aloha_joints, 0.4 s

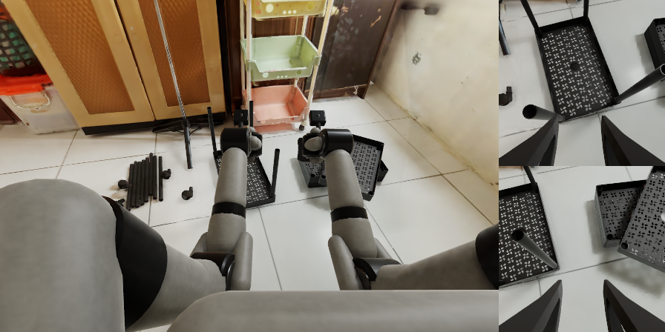R joints 0 -13 -3 -103 -9 64 4, 637 -127 363, 69 -1 -73, -3 -100 0, 35. L joints -1 -16 -6 -98 -11 62 4, 643 84 362, 69 -2 -73, -3 -100 0, 36. Torso joints 160. Base. Camera 65 60 885, 70 0 -71, 0 -100 0
[-0.024, -0.279, -0.113, -1.713, -0.199, 1.083, 0.073, 0.40, -0.008, -0.221, -0.058, -1.791, -0.155, 1.111, 0.071, 0.39, 0.160, 0.000, 0.000, 0.000]

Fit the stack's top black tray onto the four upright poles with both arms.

[-0.024, -0.279, -0.113, -1.713, -0.199, 1.083, 0.073, 0.40, -0.008, -0.221, -0.058, -1.791, -0.155, 1.111, 0.071, 0.40, 0.160, 0.019, -0.004, -0.027]
